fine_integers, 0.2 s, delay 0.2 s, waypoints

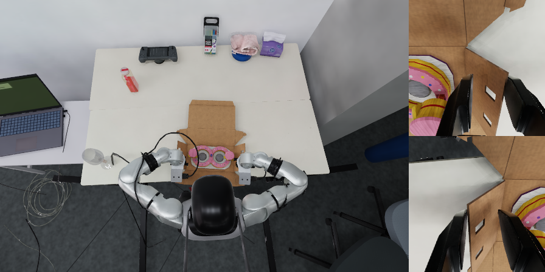R 190 -156 63, 1 -8 -100, 10 99 -7, 30. L 213 134 60, 1 6 -100, 6 100 6, 29. Camera 34 27 1016, 31 -1 -95, -4 -100 0
19022,-15612,6327,1560,31200,-1186,2987,21299,13413,6020,984,31275,878,2924

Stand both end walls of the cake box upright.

18728,-13197,6927,1248,31386,-59,1951,20794,11033,6820,1244,31450,-22,1890
